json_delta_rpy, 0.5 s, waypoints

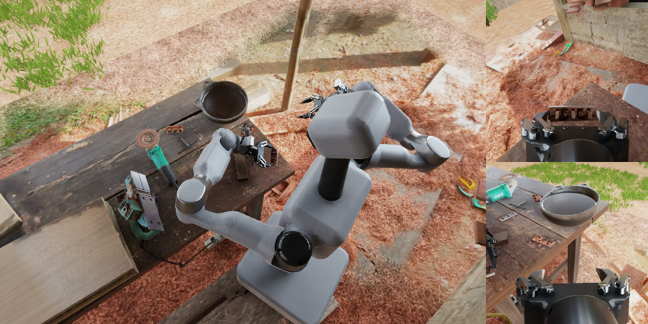R 298 -462 143, 75 27 -61, 35 -94 1, 88. L 288 -222 43, -57 -52 -64, -48 84 -26, 83. Camera 2 469 1228, 28 -43 -86, -83 -56 1

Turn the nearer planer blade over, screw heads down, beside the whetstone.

{"left": {"position": {"x": 38.2, "y": -21.2, "z": 23.5}, "rotation": {"roll": -17.1, "pitch": -6.9, "yaw": 11.7}, "grip": 0.70}}
